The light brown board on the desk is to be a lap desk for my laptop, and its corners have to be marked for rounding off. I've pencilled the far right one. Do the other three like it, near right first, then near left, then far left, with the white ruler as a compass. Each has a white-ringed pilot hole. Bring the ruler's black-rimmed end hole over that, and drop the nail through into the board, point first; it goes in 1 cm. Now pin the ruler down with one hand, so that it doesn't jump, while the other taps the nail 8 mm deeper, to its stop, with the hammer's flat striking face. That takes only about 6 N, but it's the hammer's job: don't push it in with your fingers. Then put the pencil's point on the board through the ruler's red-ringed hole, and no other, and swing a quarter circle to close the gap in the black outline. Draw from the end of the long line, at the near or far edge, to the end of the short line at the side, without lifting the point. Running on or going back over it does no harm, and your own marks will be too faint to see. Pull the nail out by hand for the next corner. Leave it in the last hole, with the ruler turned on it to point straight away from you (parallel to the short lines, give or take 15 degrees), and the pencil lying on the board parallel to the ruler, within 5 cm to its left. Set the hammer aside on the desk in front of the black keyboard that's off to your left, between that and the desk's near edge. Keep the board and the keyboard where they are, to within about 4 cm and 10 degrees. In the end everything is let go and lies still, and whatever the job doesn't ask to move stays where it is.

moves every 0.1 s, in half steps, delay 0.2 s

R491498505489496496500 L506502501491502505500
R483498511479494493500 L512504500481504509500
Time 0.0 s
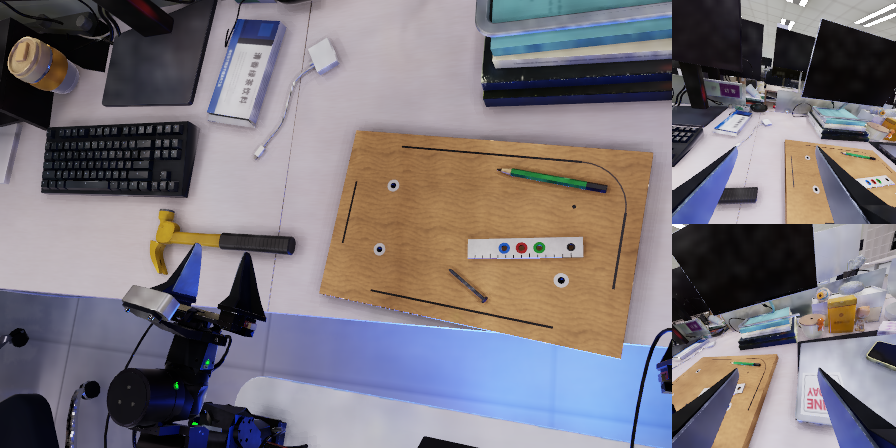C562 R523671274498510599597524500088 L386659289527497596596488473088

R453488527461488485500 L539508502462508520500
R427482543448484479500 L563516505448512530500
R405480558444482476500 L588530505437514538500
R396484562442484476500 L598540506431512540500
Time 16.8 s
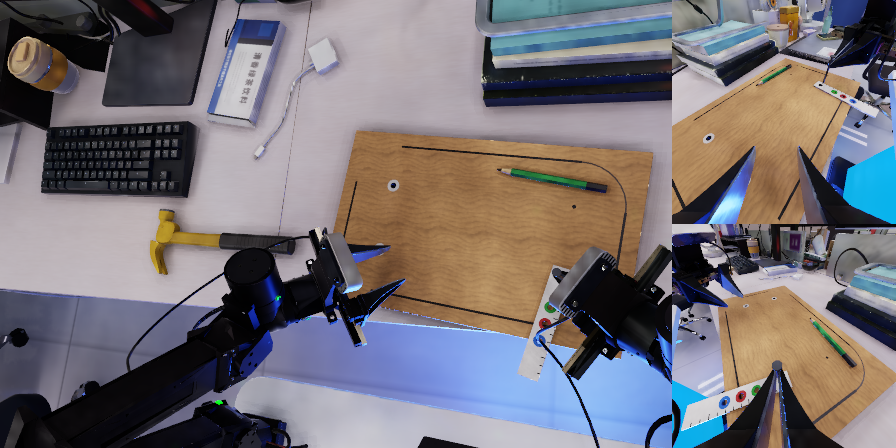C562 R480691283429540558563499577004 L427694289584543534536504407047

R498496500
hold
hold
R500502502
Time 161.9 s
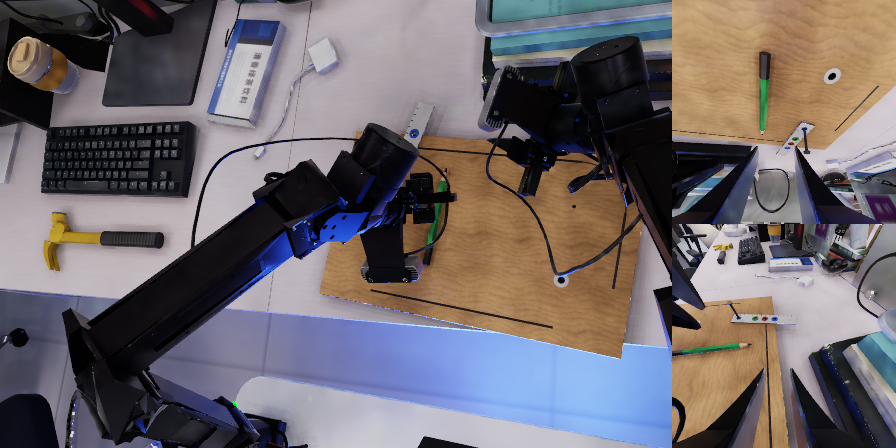C562 R464693332419550530535499594027 L439687314501596529402496519040

L519502503502510498500
L513500504
L512500502
L510500501
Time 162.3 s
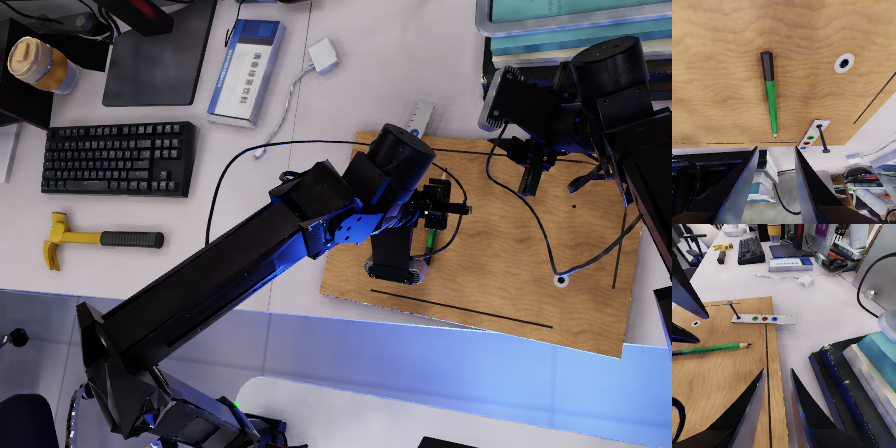C562 R464693332419550530535499594027 L442687314503595530404494527040

L510502501
L510500503
L508500501
L504500501
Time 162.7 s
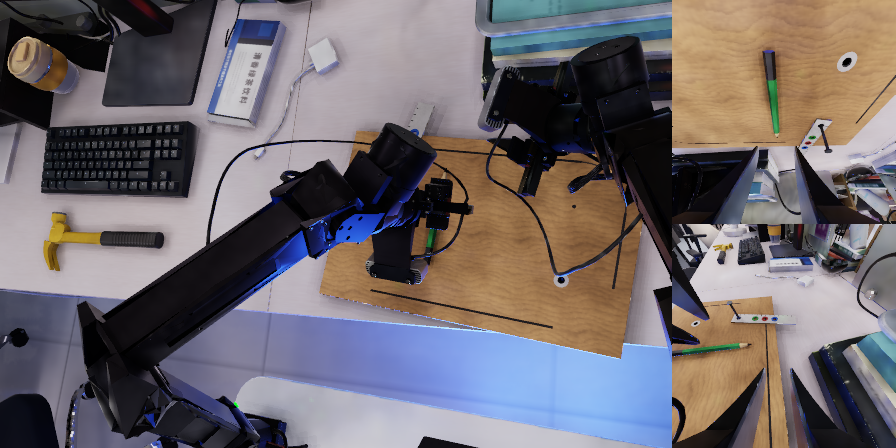C562 R464693332419550530535499594027 L443688314504595529404495528040

hold
hold
hold
L500512500500500500488
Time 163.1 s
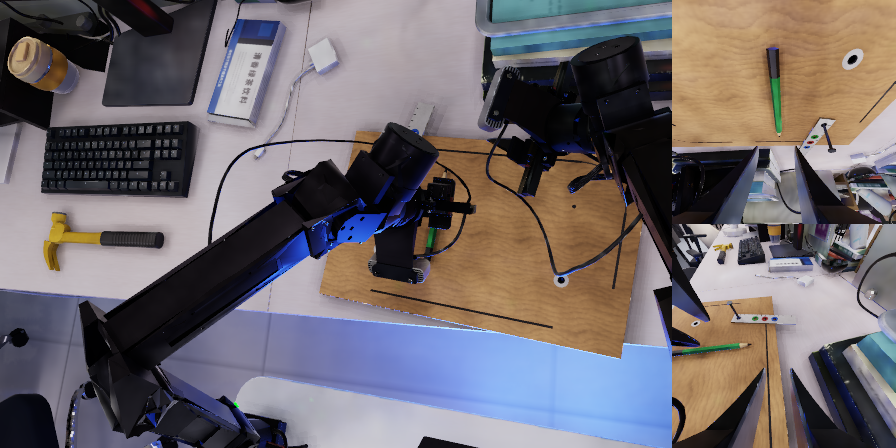C562 R464693332419550530535499594027 L443688314504595530404495528040

L500522500500500500488
L498542500500500500493
L498554502
L500550502
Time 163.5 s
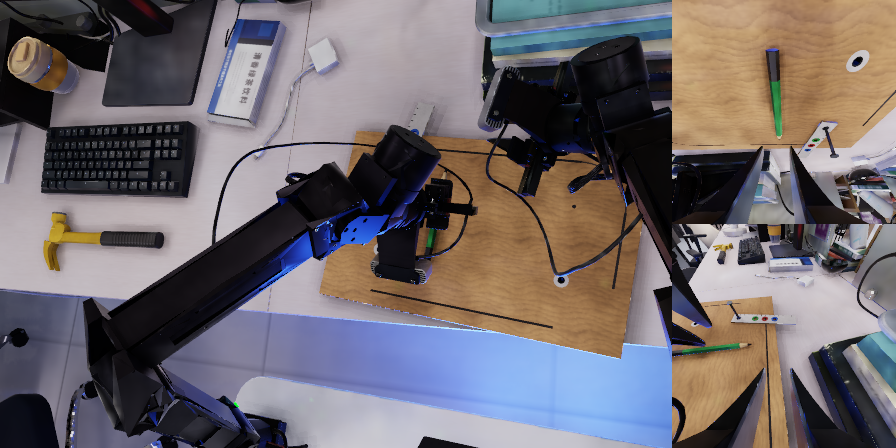C562 R464693332419550530535499594027 L443691314504595530404495528029

L501540504
L501524504
L498514502
L498506502
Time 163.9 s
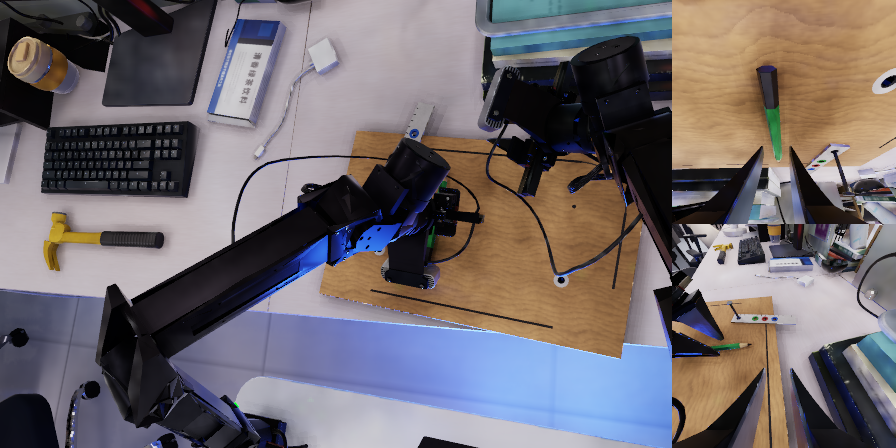C562 R464693332419550530535499594027 L443699314504595530404496528029

L498504500
L496502501
L496502501
L496502501
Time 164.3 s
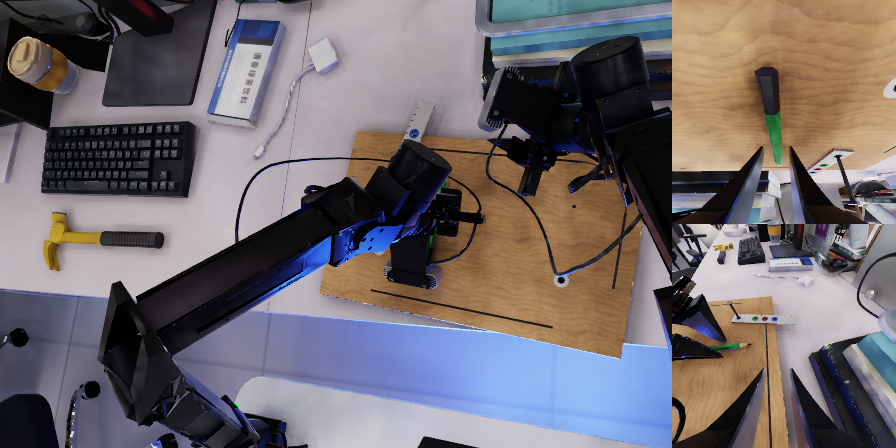C562 R464693332419550530535499594027 L444700314505595530404496528029

L496502501
L496502501
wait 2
L498502498500500500472
L500502498500500500472
L500502498498500502485
L499502496498500502492
L499496496498500502492
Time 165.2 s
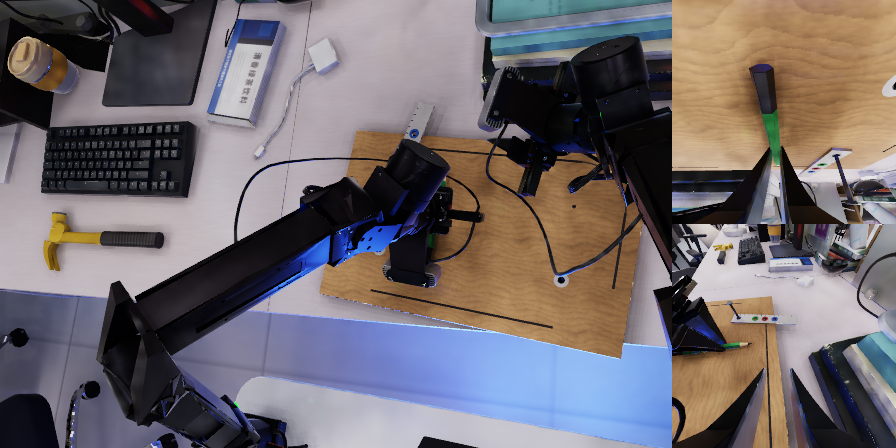C562 R464693332419550530535499594027 L443700315504595531404496528010

L500490498500500500492
L498466502495492493492
L499442508492482485492
L498428516487462469492
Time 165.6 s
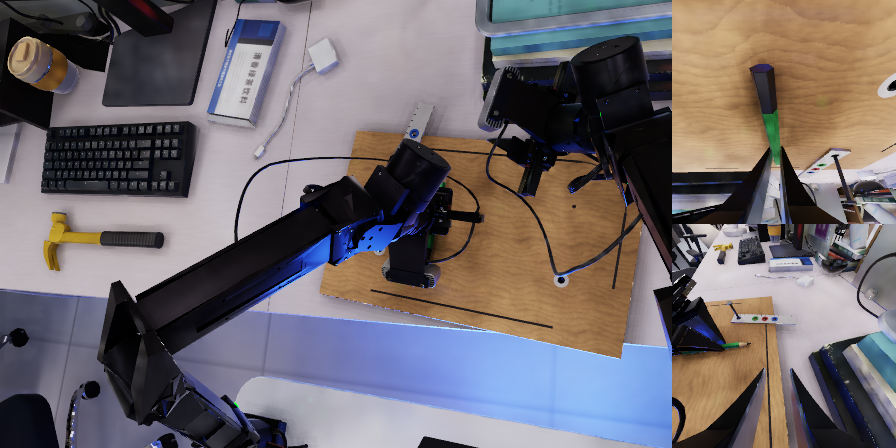C562 R464693332419550530535499594027 L443699314504596529404495527010

L497432519482446460492
L497446519473436453492
L499452522470434450492
L500456524468432450492
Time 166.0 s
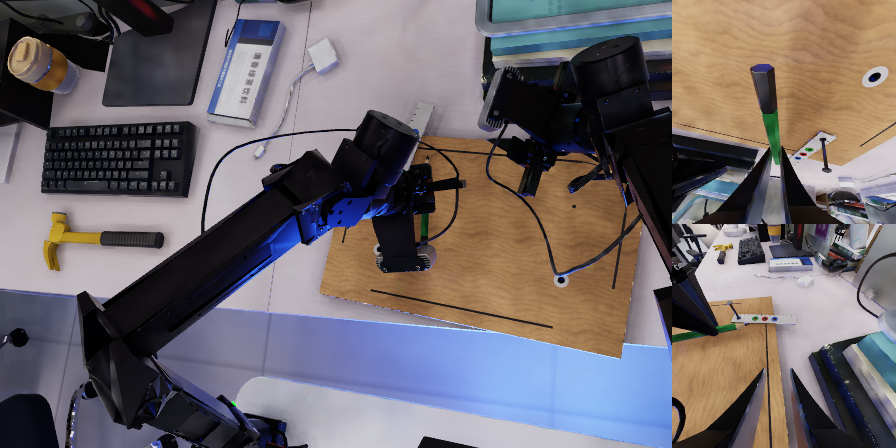C562 R464693332419550530535499594027 L440689318517596521402517498010

L500456526466432450492
L500460528464434449492
L500464530462436449492
L503466532460436449492
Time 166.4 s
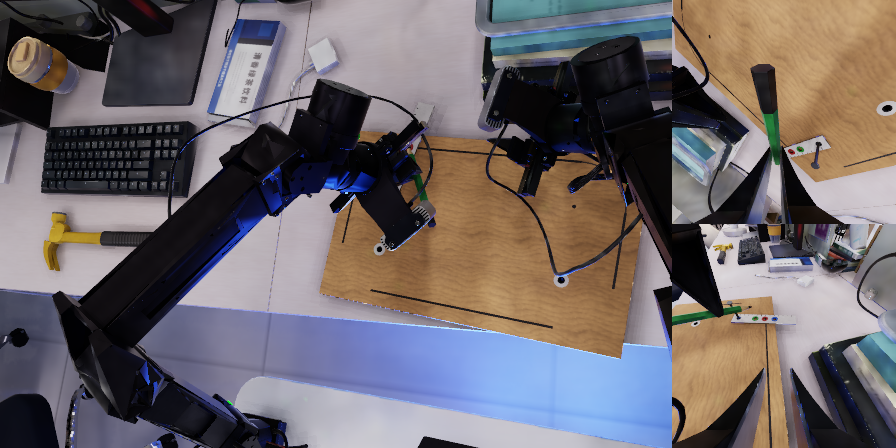C562 R464693332419550530535499594027 L437685323537592512421538452010

L503468534460438449492
L503478534456440450492
L501484534452442450491
L503490532448446449491
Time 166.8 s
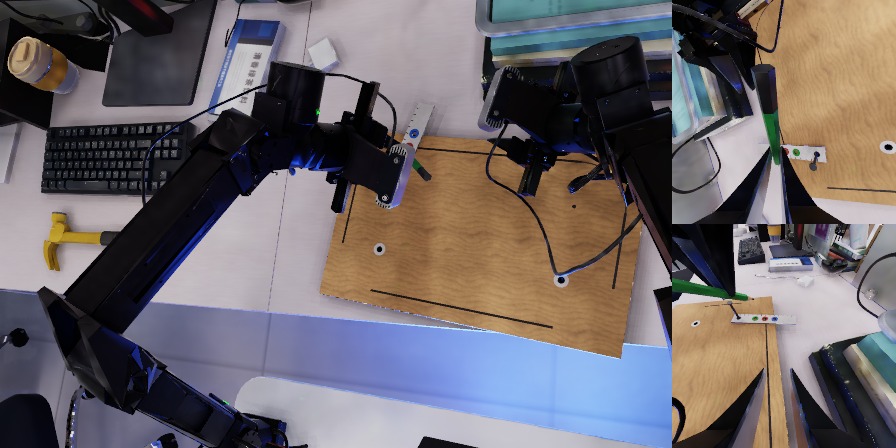C562 R464693332419550530535499594027 L434682327556583510454540421010

L501492532448448449491
L503506532455456454491
L501520532460462459491
L504524526474476472491
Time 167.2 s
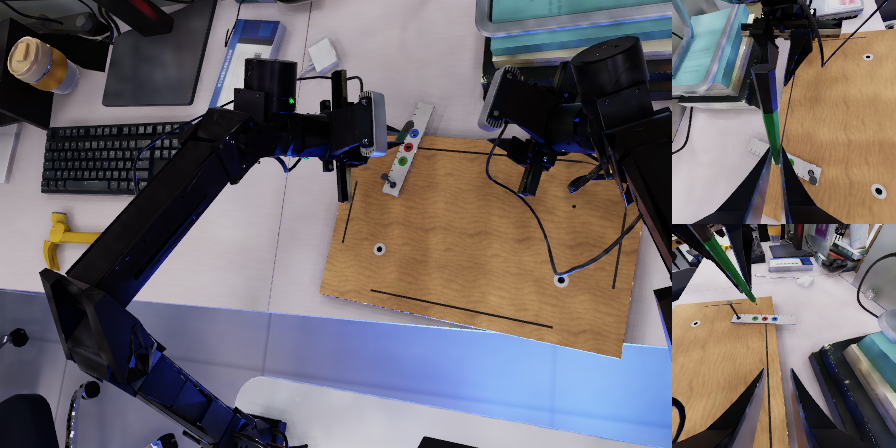C562 R464693332419550530535499594027 L432685331576565509499515401010

L503518522487488484491
L506502513499496490491
L505492507501500494491
L507488505503500493491
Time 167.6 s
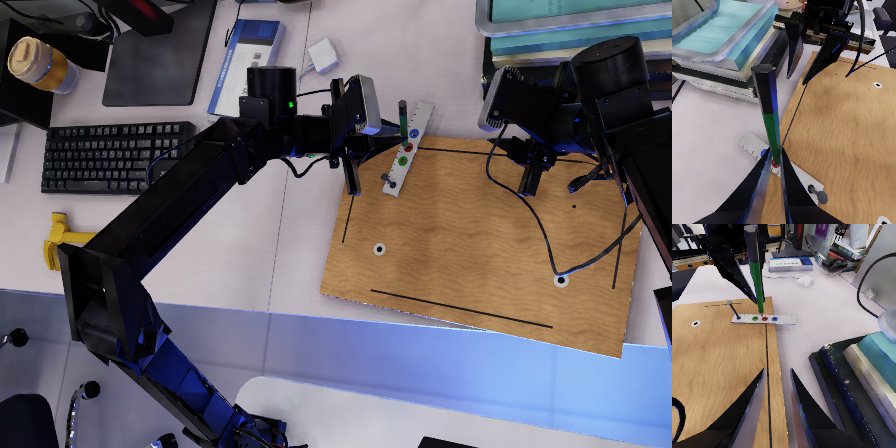C562 R464693332419550530535499594027 L432692334581558510511502401010

L507488505503500495491
L505488505
L505488505
L505488505
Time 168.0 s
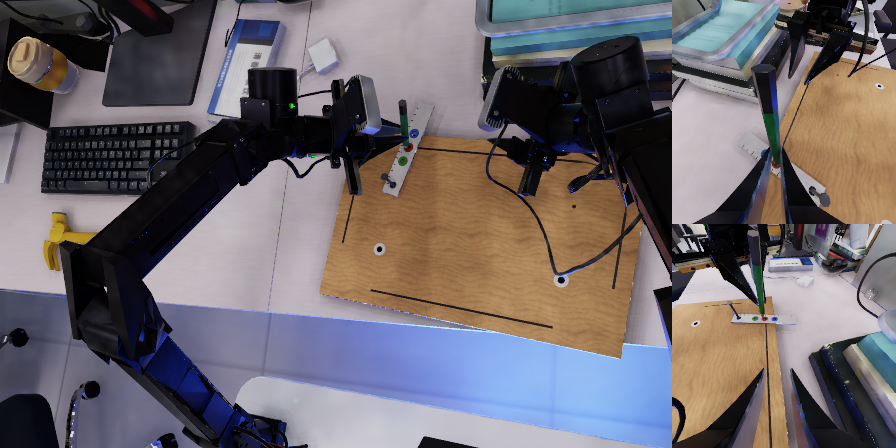C562 R464693332419550530535499594027 L432692334581558511512502401010

L505490503
L502494502
hold
hold
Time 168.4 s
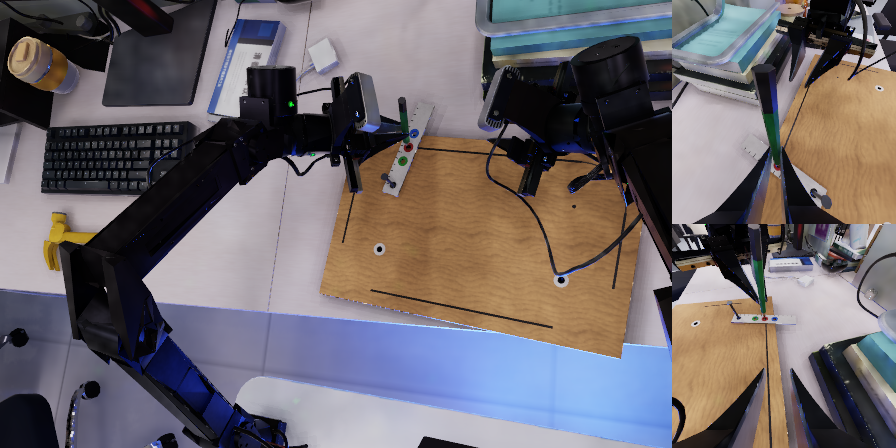C562 R464693332419550530535499594027 L432691335582556511512503401010

hold
L500502500
L500506500
L500512500
L500516498
L498518498
L498520498
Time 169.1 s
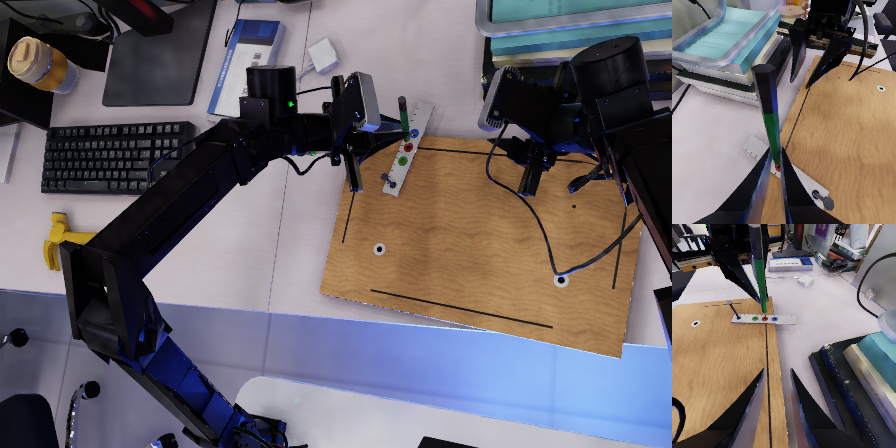C562 R464693332419550530535499594027 L432691335582556512512504401010

L498518498
L498514498
L498510498
L497510496
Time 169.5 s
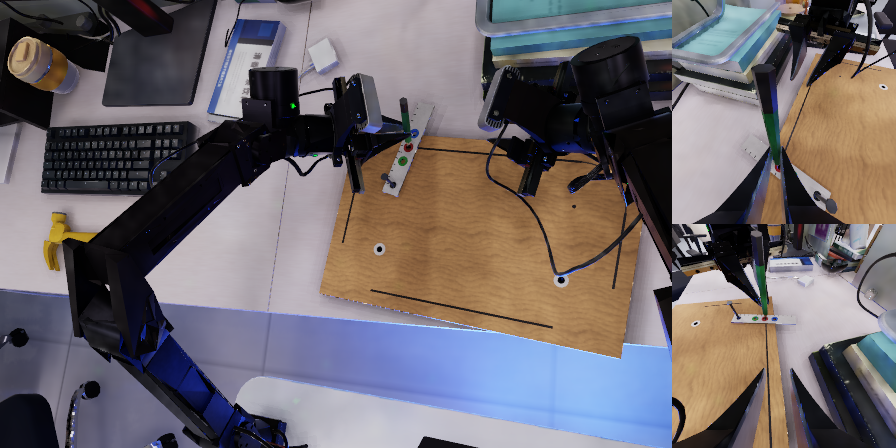C562 R464693332419550530535499594027 L433692335582556512512504401010

L497510496
L498508498
L498506500
L500502500
hold
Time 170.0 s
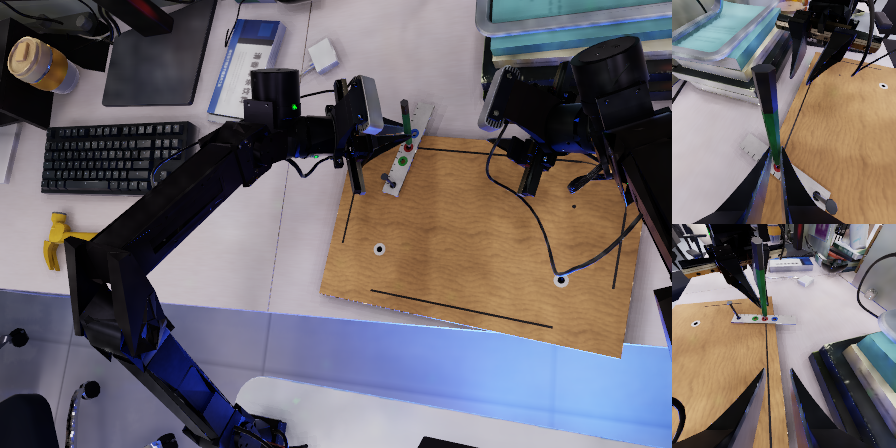C562 R464693332419550530535499594027 L432693335582556511512503401010

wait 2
L500502500
L500504502
L499504504500498500491
L495504505500496500491
L485504508500490500491
L475504512498484502491
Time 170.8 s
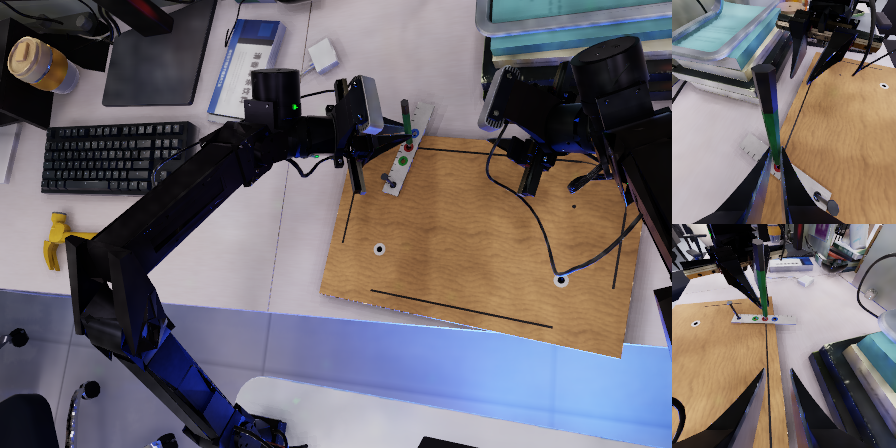C562 R464693332419550530535499594027 L432693335583555512512503401010

L470504515499480504491
L466504513499480504491
L464504513501478506491
L465504511501478506491
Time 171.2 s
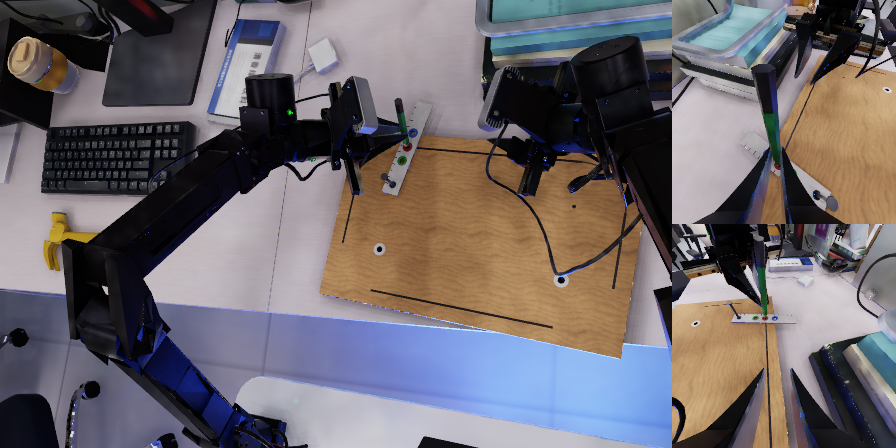C562 R464693332419550530535499594027 L430693335583554517519502402010

L465504507499478506491
L464504505499478504491
L464504503499478504491
L466504503501478504491
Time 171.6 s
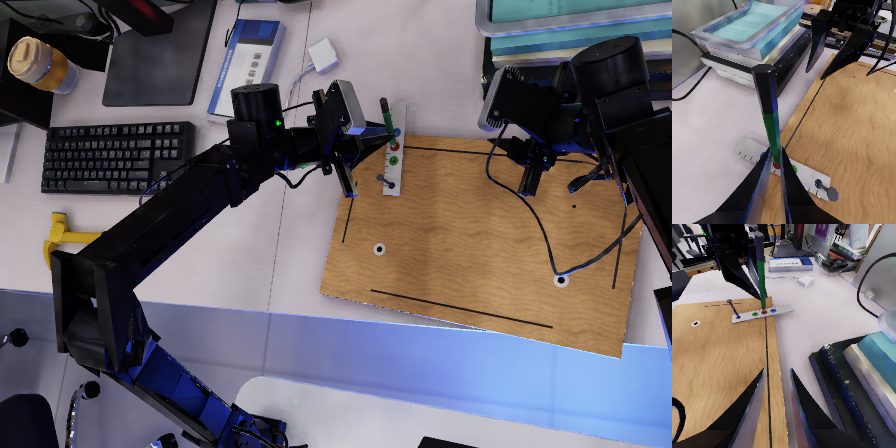C562 R464693332419550530535499594027 L425693335580554526529502404010

L468504501501480504491
L467504499499480504491
L467504495499478504491
L469504492499478504491
